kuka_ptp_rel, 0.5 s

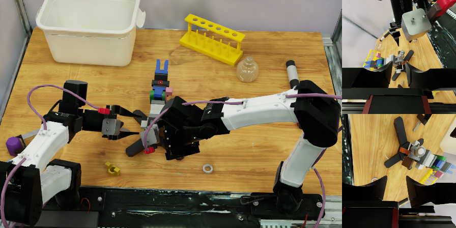R joints 74 83 53 -28 15 -45, 157 -5 112, 39 42 -82, 80 28 53, 56. L joints -12 40 21 -21 71 76, 157 121 169, 7 -98 -21, -80 7 -60, 39. Camera -668 0 1199, 64 2 -77, 3 -100 0

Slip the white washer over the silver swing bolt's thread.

R: PTP_REL {A1 -4.18, A2 6.89, A3 6.91, A4 -15.82, A5 -7.49, A6 4.09}
R: GRIP(56.4)
L: PTP_REL {A1 0.00, A2 0.01, A3 -0.05, A4 0.10, A5 0.00, A6 0.00}
L: GRIP(39.5)
